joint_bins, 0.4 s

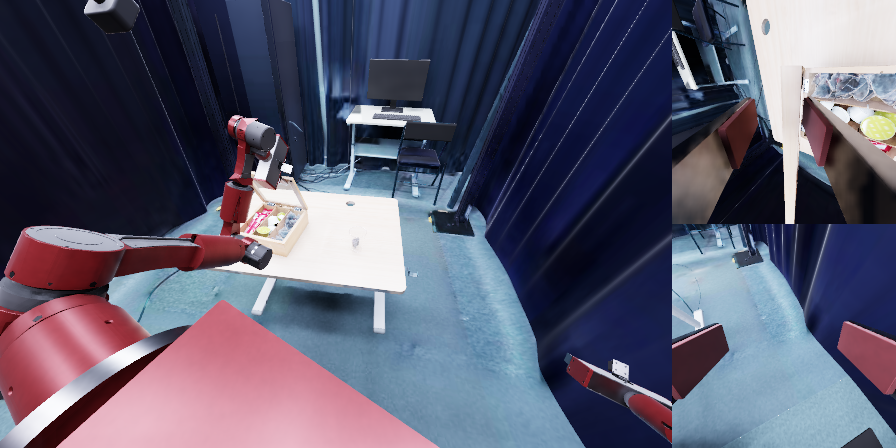R joints 114 -76 -83 -89 16 67 -7, 630 -437 -14, 74 -2 -67, -3 -100 0, 92. L joints -135 -76 92 -110 -6 116 77, 646 587 280, 62 15 -77, -75 -18 -63, 38. Torso joints 431. Base. Head 31 39. Camera 83 30 674, 67 40 -63, 51 -86 0

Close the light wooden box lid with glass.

128 128 128 128 128 128 128 254 141 126 125 106 131 131 128 103 128 128 128 128 128 128
